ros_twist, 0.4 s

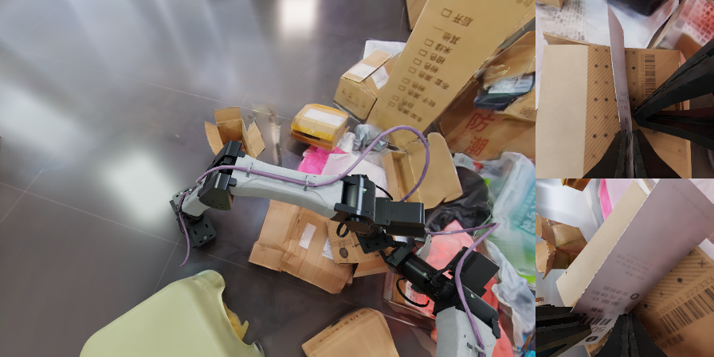R 380 -68 171, 1 83 -56, 31 -53 -79, 0. L 370 -42 198, 40 -23 -89, -33 -94 10, 4. Camera 76 -18 810, 23 36 -90, 84 -54 0

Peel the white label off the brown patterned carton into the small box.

right_twist: {linear: {x: 0.003, y: 0.005, z: 0.020}, angular: {x: 0.01, y: -0.01, z: 0.00}}
right_gripper: {position: 0.000}
left_twist: {linear: {x: -0.001, y: 0.034, z: 0.079}, angular: {x: 0.01, y: 0.03, z: 0.10}}
left_gripper: {position: 0.001}
